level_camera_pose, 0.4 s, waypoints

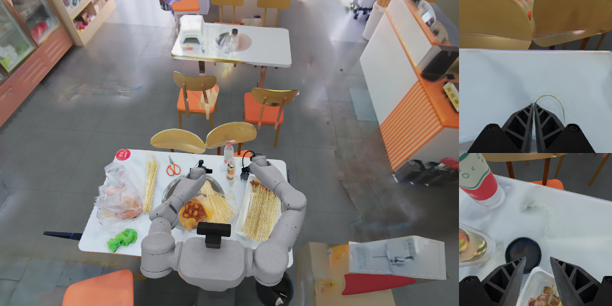R 169 1299 770, -8 91 41, 98 1 19, 26. L -139 1374 823, 3 73 69, 100 0 -5, 1. Camera 1407, 2 82 57, 100 -3 0
R542825442492591541598501519026 L465843456503573569600500495001

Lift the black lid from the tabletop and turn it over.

R542825445492591541598500519027 L464842456503572569600500496000
